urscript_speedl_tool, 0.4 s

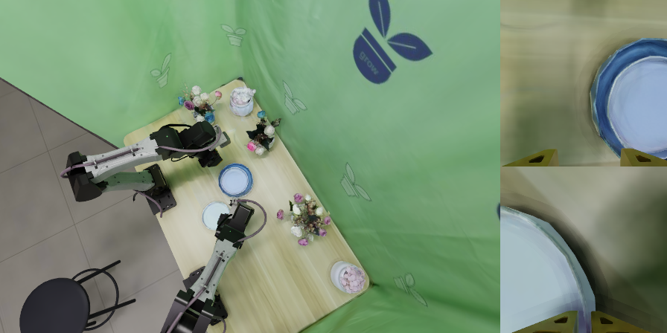R -82 1006 35, -19 94 29, 92 27 -27, 5. L -123 893 267, 46 89 8, 51 -18 -84, 30. Camera 1035, 0 97 24, 100 0 0

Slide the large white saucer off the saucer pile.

speedl(in_tool([-0.007, 0.007, 0.022, 0.01, 0.01, -0.01]), a=5) # right
rq_move(255) # right
speedl(in_tool([-0.029, 0.013, 0.051, -0.06, -0.01, -0.07]), a=5) # left
rq_move(177) # left
